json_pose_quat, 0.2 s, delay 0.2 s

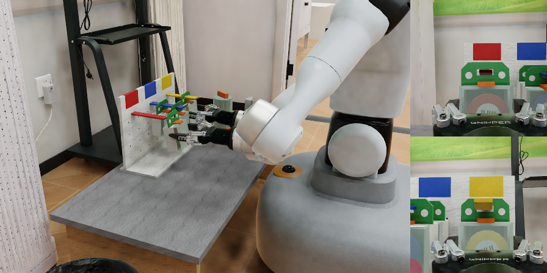R 588 -92 402, 99 5 11, 5 -100 0, 76. L 516 133 414, 100 6 0, 6 -100 0, 76. Camera -23 1165 877, 36 -85 -38, -92 -39 0
{"right": {"position": [0.588, -0.092, 0.402], "rotation": [0.020, -0.668, -0.017, -0.744], "gripper": 0.076}, "left": {"position": [0.516, 0.133, 0.414], "rotation": [0.019, -0.707, -0.020, -0.707], "gripper": 0.076}}

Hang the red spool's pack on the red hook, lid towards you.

{"right": {"position": [0.588, -0.092, 0.404], "rotation": [0.020, -0.667, -0.017, -0.745], "gripper": 0.092}, "left": {"position": [0.516, 0.133, 0.413], "rotation": [0.018, -0.707, -0.020, -0.707], "gripper": 0.063}}
